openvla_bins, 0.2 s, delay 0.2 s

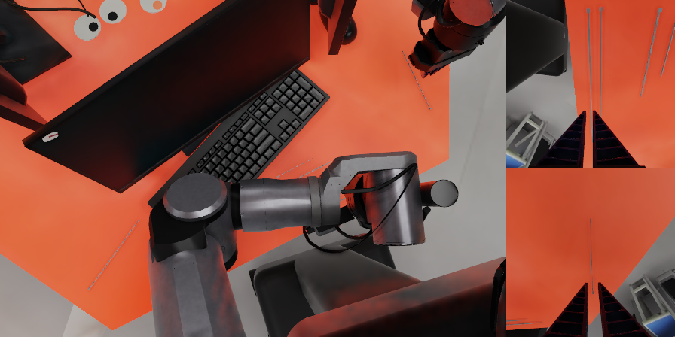R 364 -201 834, 3 18 98, 92 -38 4, 16. L 206 58 812, 2 9 100, -45 -89 9, 11. Camera 866, 0 -10 -99

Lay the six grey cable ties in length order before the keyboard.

128 128 128 128 128 128 40 128 128 126 128 128 128 26
